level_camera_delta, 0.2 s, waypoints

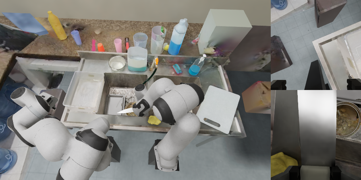R 78 1111 472, 18 98 -10, -13 12 98, 37. L -554 882 332, 0 100 0, 43 0 90, 78. Camera 1195, 0 87 50, 100 0 0

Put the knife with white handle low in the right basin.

R538493509503500504493 L500500500500500500500
